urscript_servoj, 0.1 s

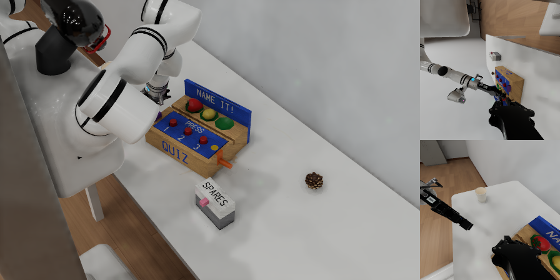R joints 117 110 -21 70 -15 -5 -19, 330 179 120, 24 52 -82, 90 -43 -1, 0. L joints 9 -89 103 43 38 89 53, 245 250 162, 54 -81 -23, 1 29 -96, 17. Camera -260 -773 1032, 46 55 -70, 76 -65 0
servoj([2.0451, 1.9281, -0.3680, 1.2227, -0.2670, -0.0903, -0.3243]) # right
rq_move(255) # right
servoj([0.1511, -1.5446, 1.8020, 0.7526, 0.6697, 1.5473, 0.9317]) # left
rq_move(186) # left

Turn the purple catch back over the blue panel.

servoj([2.0901, 1.9542, -0.3758, 1.1988, -0.2409, -0.0644, -0.3102]) # right
rq_move(181) # left
